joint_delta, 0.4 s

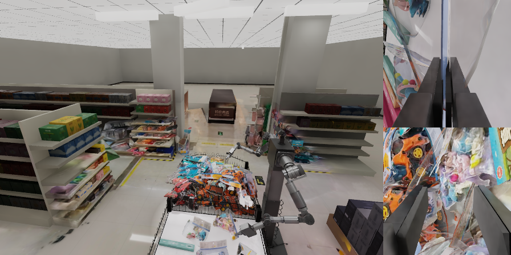R joints 112 -58 -67 -62 80 88 -16, 528 -491 254, 56 69 -47, 6 -59 -80, 29. L joints -60 -56 86 -106 -18 23 57, 460 650 131, 80 0 -60, -57 -29 -77, 1. Camera 668 1935 1596, 14 -93 -34, -99 -15 0

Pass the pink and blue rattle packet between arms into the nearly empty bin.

R491525500541514504451498 L500500500500500500500499
